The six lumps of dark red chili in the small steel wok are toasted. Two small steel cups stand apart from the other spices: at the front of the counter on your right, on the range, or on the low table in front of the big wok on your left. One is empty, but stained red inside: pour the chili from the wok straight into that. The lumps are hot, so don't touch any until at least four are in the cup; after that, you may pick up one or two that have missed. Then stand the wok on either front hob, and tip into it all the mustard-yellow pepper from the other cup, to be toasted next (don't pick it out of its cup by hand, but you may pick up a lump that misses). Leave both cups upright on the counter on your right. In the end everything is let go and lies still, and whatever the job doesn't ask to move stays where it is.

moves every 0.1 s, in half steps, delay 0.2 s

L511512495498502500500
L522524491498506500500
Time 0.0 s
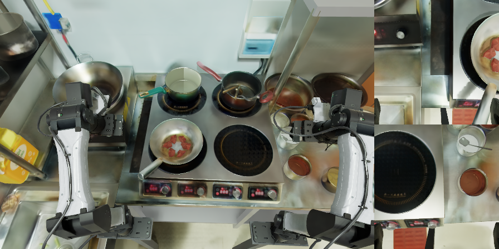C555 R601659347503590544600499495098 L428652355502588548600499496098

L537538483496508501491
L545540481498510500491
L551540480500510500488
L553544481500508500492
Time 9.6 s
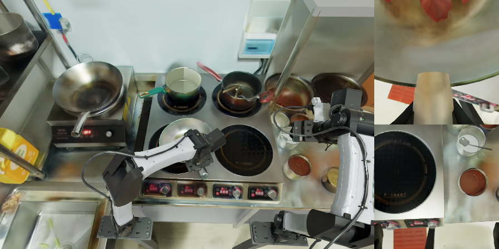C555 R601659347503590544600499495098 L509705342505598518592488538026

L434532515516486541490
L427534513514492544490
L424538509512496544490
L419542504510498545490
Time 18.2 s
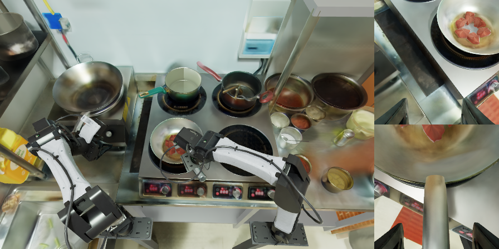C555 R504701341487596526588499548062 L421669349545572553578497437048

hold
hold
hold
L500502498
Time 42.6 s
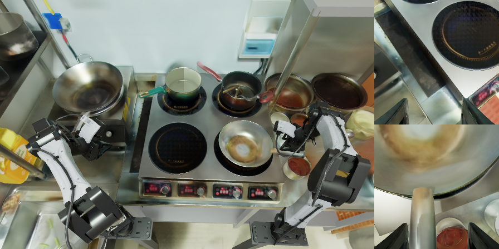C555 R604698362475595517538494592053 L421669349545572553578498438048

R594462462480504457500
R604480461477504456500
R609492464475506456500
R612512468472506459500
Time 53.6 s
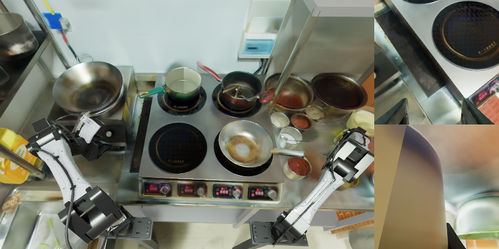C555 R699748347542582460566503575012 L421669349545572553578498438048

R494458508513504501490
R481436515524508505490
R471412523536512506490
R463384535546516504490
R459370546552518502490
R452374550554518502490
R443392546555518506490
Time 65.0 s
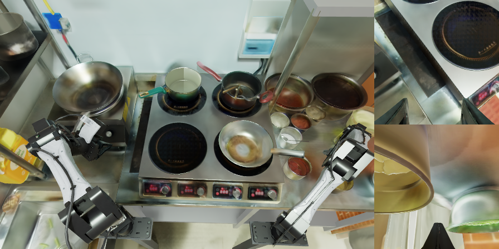C555 R699744350544581461566500575000 L421669349545572553578498438047

R496518491499510502540
R494536483499522504540
R495556477497528505531
R488578468496528507506
R485582462492524510500
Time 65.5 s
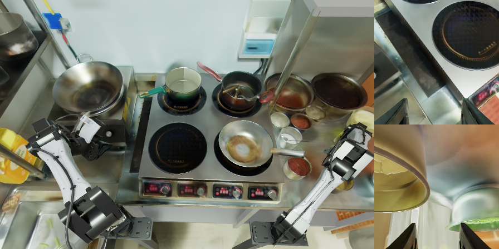C555 R700746350542581459572498570043 L421669349545572553578498438047

R486572464494518510500
R493552479497512505500
R494540483499508504500
R496532491
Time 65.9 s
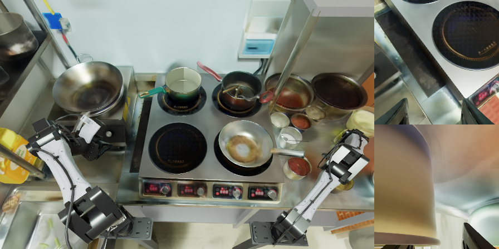C555 R699755345537581454577502564044 L421669349545572553578498438047

R494528493
R495526495
R493524496
R493522496499502502460
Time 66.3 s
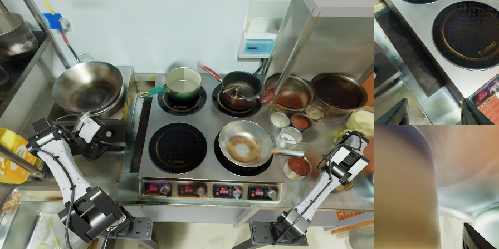C555 R700756345536581453578502563044 L421669349545572553578498438047

R493522496499502502460
R493520496499502502476
R493518497501502504491
R495518497501500504491
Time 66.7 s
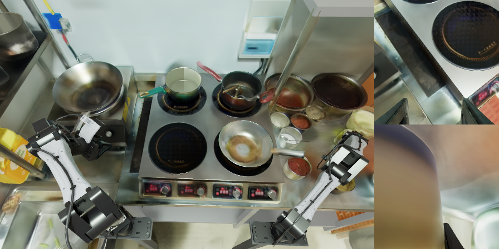C555 R699756344536580453578502563010 L421669349545572553578498438047

R494518499501500504490
R494506499
R494496499
R493480497
R494466499
R493448497
R494430499
R494430499
R496430501
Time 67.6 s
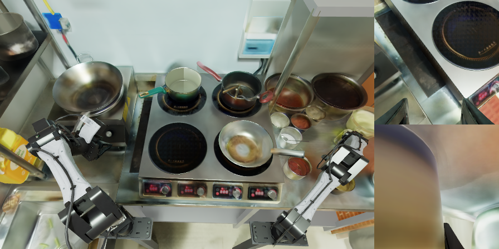C555 R699756344535581453578502562010 L421669349545572553578498438047

R505430503
R510430506
R510430506503498493490
R512432507503498493490
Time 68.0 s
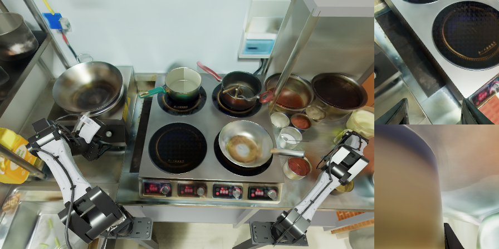C555 R697756343532581451578506562010 L421669349545572553578498438047

R512442507503500493490
R507464504
R502492500
R497508495
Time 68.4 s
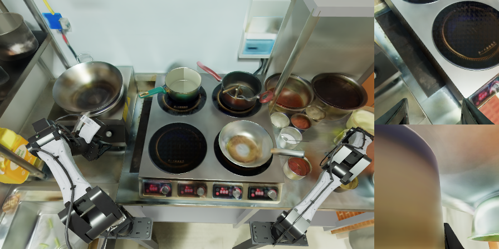C555 R699747345535582454578502562010 L421669349545572553578498438047

R499510494
R499510494
R501510496
R500510498
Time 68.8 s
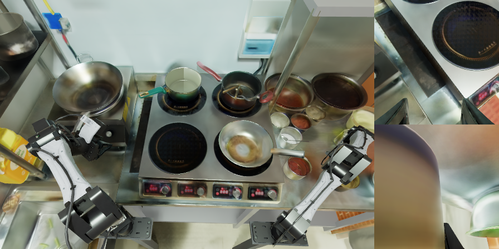C555 R699746345534581453578503562010 L421669349545572553578498438047

R502508500
R500508500
R500510500
R500510500
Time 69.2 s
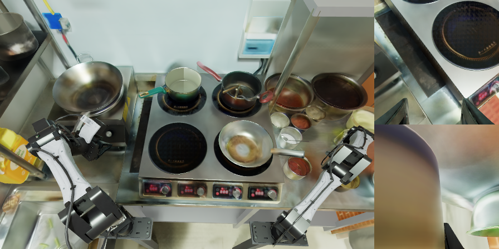C555 R699747344535581453578503562010 L421669349545572553578498438047

R500510500
R500510500
R500508500
R500508500
R500508498
R498508500
R498508500
R498506499
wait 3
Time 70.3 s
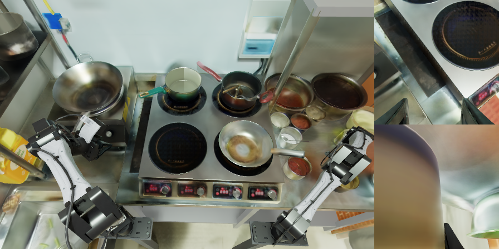C555 R699748344534581452578503562010 L421669349545572553578498438047

hold
hold
hold
R500496500
R502494501
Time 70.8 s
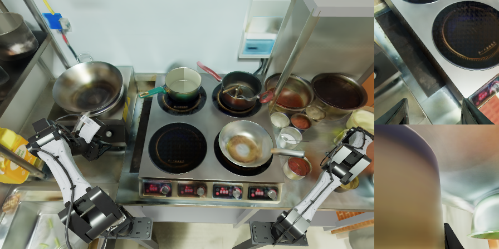C555 R698748344534581452578504562010 L421669349545572553578498438047

R502494501
R497474507508500498491
R494454510514502499491
R484428520524504497491
R484396539536508494491
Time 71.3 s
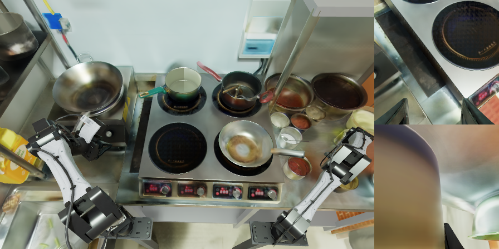C555 R697750343532581451578506562010 L421669349545572553578498438047

R481378552545510490491
R476380557549510489491
R462396556550510493491
R450410561548508495491
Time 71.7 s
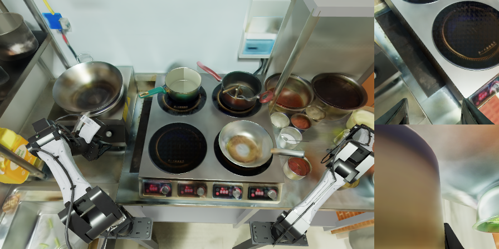C555 R694736344533586460581496558010 L421669349545572553578498438047

R447418566551508496491
R446416566551508496491
R446414566552508496491
R446410566552510496491
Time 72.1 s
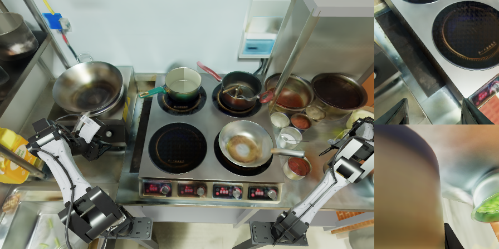C555 R686726349532591474583486554010 L421669349545572553578498438047

R442412567552510496491
R440416567552510496491
R433420567552508496491
R433420567553508498491
